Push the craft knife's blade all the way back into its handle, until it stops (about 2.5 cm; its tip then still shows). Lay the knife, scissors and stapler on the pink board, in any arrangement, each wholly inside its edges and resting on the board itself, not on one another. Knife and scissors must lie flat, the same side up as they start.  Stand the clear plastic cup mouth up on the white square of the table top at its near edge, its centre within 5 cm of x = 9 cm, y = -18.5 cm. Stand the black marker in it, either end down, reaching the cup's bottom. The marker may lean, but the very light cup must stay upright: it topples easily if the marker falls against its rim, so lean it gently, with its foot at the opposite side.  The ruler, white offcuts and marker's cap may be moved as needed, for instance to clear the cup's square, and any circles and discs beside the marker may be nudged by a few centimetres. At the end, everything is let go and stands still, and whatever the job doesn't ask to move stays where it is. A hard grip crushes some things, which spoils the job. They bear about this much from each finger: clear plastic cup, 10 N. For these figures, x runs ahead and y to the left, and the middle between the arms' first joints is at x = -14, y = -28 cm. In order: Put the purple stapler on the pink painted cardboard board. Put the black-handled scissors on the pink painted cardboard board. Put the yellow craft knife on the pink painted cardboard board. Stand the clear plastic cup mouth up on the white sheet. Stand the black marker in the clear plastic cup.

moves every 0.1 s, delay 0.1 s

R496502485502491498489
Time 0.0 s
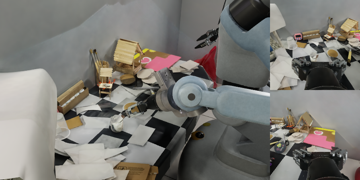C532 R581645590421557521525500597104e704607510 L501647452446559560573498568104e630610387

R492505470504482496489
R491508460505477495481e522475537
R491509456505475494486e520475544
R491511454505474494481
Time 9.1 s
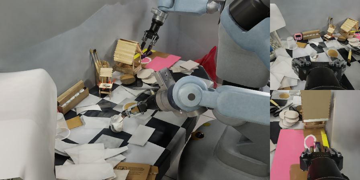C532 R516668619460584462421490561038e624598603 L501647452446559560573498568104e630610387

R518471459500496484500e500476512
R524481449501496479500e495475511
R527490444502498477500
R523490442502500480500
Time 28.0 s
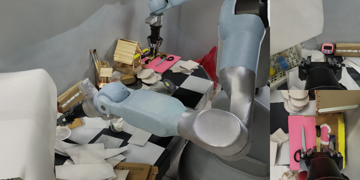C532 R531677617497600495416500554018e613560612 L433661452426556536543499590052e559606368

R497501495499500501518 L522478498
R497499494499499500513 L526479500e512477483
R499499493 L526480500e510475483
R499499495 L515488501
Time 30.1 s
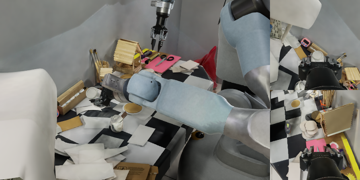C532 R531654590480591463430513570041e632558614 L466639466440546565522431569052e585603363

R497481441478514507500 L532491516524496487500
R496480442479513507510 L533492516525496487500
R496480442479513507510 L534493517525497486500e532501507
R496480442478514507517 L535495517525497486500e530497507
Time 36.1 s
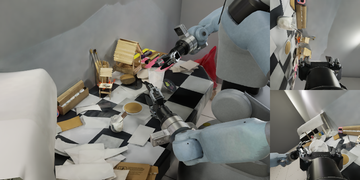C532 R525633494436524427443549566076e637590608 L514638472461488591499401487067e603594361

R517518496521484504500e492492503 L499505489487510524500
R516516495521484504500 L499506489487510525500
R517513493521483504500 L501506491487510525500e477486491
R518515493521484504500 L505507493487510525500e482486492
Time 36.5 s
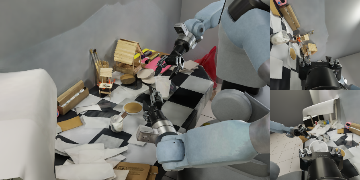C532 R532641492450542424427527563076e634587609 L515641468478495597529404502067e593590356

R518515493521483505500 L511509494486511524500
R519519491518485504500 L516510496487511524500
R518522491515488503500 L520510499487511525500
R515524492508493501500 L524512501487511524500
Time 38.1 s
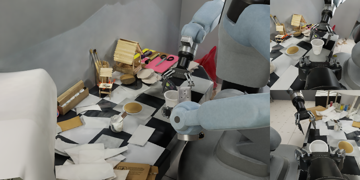C532 R544661488468566432410500543096e620584609 L544660467502553585600499498067e599571352

hold
hold
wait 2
R502485505
R504471510
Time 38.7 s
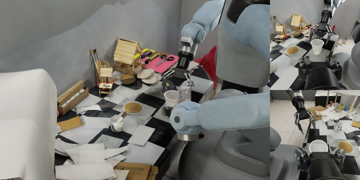C532 R544660488468567433410501544096e620583609 L544660467502553585600499498067e599571352

R494472521506496500491
R485482530511493498491
R468496541515492498474
R462509547518490497479
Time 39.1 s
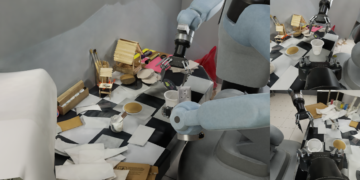C532 R541652498475574438407499537085e618574611 L544660467502553585600499498067e599571352

R458514551520490497477
R458514552520491497487
R459514552520491496473
R460515551520491496478e451467478
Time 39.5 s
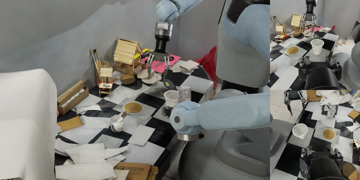C532 R526658518488590458402496521056e600562607 L544660467502553585600499498067e599571352

R459514551520491496477e452470474
R461514552520490496487
R466511543516492497483
R473509535513495498489
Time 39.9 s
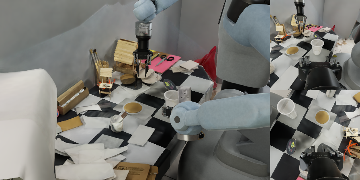C532 R511664537498599483400499505029e582552597 L544660467502553585600499498067e599571352

R486505519507498499493
R495501506
hold
hold
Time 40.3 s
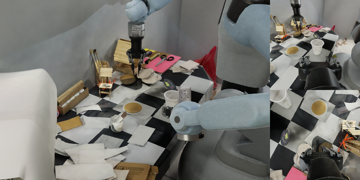C532 R506665544499600491400500502020e576550592 L544660467502553585600499498067e599571352

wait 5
R500514495 L500508513
R500528489 L500516527
R503530489 L502520534
R502523495 L502521535500500501500
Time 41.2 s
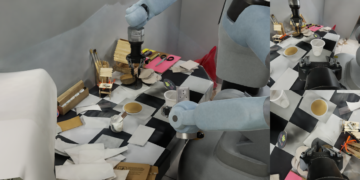C532 R506670542499600492400499502020e574553591 L544663472502553585600499498067e595575352

R499518499 L501520535
R501517499 L501519534
R501510500500500500481 L500514526
R500504500500500500481 L500510519
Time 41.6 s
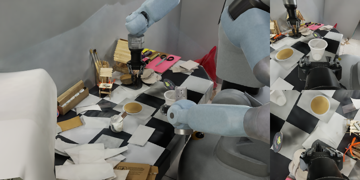C532 R506679541500600492400500502015e572558589 L544672487501553585600500498067e588590356

R499501500500500500490 L499509515
R500501499499500500492 L499509514
R501498491499500500492 L499506508500499500495e504512506
R500496483500500500492 L499502502500499500495e505505503
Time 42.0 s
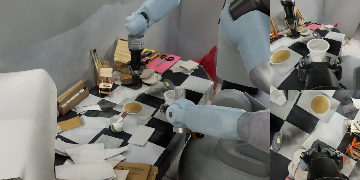C532 R506679541500600492400500502009e572558589 L544676493501553585600500498067e586597359

R500494471 L499501500500500500495
R500492466 L499501499499500500495
R500486468e493501492 L499501499499500500495
R499481471e494498493 L499500500500500500495
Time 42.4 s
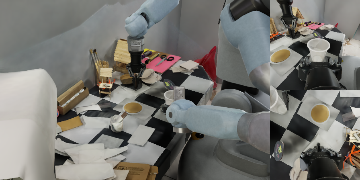C532 R506676530500600492400500502009e569558586 L544676493501553585600500499060e587598360

R499476478 L499500500500500500495
R500473485 L500500500500500500495
R499483494 L500500500500500500495
R500494497 L500500500500500500495
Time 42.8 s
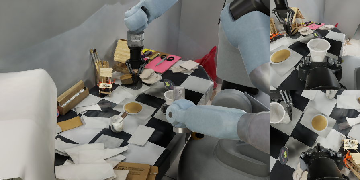C532 R505667523499600492400500502009e567555584 L544676493501553585600500499056e587598360

R502500498 L500500500500500500495
R502500499 L500500500500500500508
R502500499
hold
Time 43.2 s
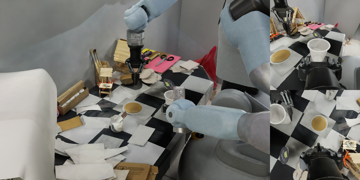C532 R505667523499600492400499502009e567555584 L544676493501553585600500499055e587598360

hold
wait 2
R507488490490505500492
R514475479480509500492
R517468476475511501492
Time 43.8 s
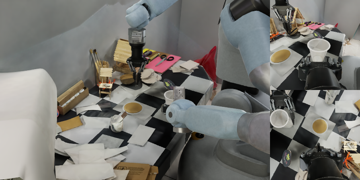C532 R508663520499598482400500507009e572556589 L544676493501553585600500499056e587598360

R520467470473511501492
R522467470472511500492
R522466470472511500492e547519525
R521466471473511501492e547518521
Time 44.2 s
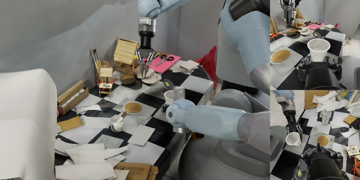C532 R515649509492583445403506523009e591565603 L544676493501553585600500499056e587598360

R522466472473511501492
R523466472473511500492
R523466472473511500492
R522465471473511501492
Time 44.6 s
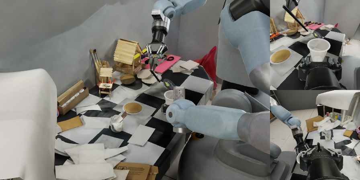C532 R523634497479555419408517536009e611574609 L544676493501553585600500499056e587598360

R523467472473511500492
R522491475480508500492
R521515479487505500492e521529492
R516530488494502499492e513526492
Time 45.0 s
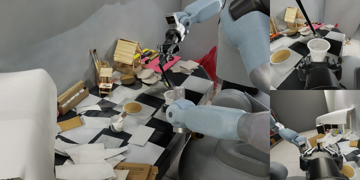C532 R531626487466526410413528541009e625584610 L544676493501553585600500499056e587598360

R511536497
R505538502
R506540503
R504533503
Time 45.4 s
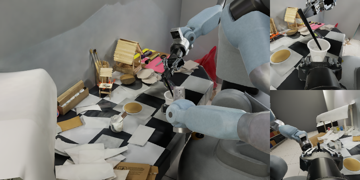C532 R535639485466523409414530540010e629592607 L544676493501553585600500499056e587598360

R503526502e504514493
R502519501e504513494
R502515501
R500508501
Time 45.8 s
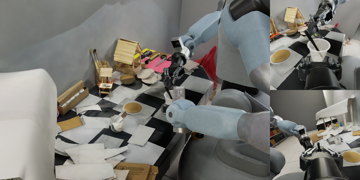C532 R537649486466524409414531541010e630596605 L544676493501553585600500499056e587598360

R500504500
R500502500500500500527
R500502500500500500527
R500501500500499500522
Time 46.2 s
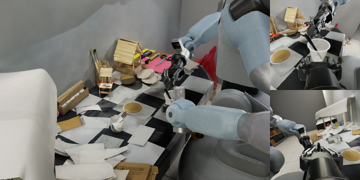C532 R537650486465524409414531541022e630597605 L544676493501553585600500499056e587598360

R500501500500499500506
hold
hold
hold
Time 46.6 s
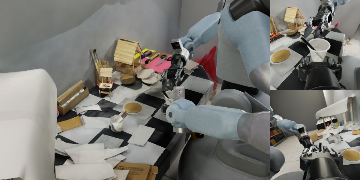C532 R537651486466524409414531540036e630596605 L544676493501553585600500499056e587598360

R504495510
R508491519 L500502500
R508485526 L500502500500500500514
R509479525 L500501500500500500512
R510473527 L500500500500500500508
